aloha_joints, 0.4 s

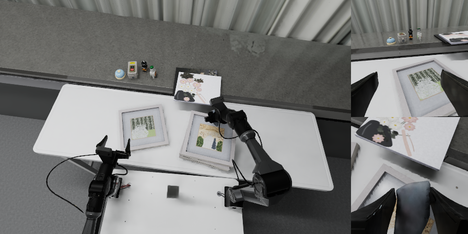R joints 20 82 -62 -2 34 -3, 356 -174 182, 58 18 -79, 35 -94 4, 46. L joints 0 -1 3 -7 13 5, 183 277 167, 99 -5 -15, -7 -100 -7, 100. Camera -110 6 1001, 46 1 -89, 7 -100 2
[0.002, -0.012, 0.057, -0.115, 0.229, 0.081, 1.00, 0.355, 1.438, -1.073, -0.028, 0.600, -0.057, 0.46]

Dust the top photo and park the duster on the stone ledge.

[0.002, -0.012, 0.057, -0.115, 0.229, 0.081, 1.00, 0.237, 1.630, -1.309, -0.024, 0.653, -0.062, 0.00]
